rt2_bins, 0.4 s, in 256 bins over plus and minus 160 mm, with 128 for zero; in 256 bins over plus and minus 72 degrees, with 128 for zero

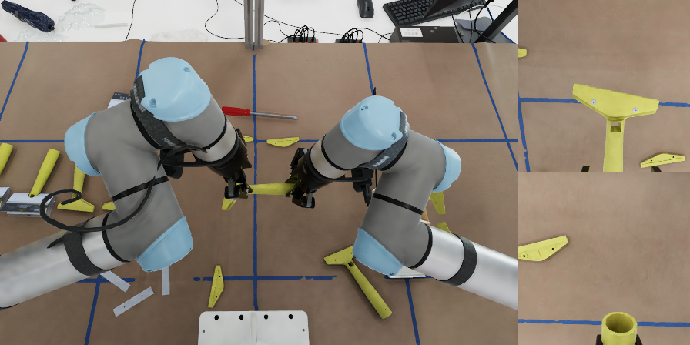R 395 -86 146, 0 28 -96, -100 1 0, 28. L 399 18 212, 0 -27 -96, 100 0 0, 54. Camera 188 6 779, 36 -2 -93, -2 -100 2

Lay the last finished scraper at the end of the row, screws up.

0 128 128 128 128 128 128 255 128 129 128 128 128 128 97
